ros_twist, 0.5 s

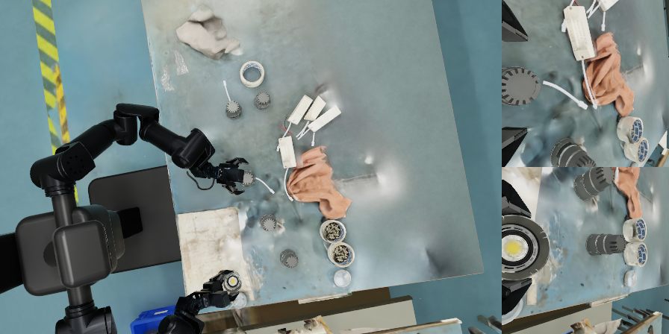R 394 -276 104, 71 3 -70, 6 -100 1, 73. L 518 107 97, 67 -24 -70, -34 -94 0, 98. Camera 536 85 1464, 1 4 -100, 98 -20 0

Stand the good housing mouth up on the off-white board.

right_twist: {linear: {x: -0.001, y: 0.001, z: -0.043}, angular: {x: 0.00, y: 0.00, z: 0.00}}
right_gripper: {position: 0.048}
left_twist: {linear: {x: 0.011, y: -0.005, z: -0.048}, angular: {x: 0.00, y: 0.00, z: -0.01}}
left_gripper: {position: 0.079}
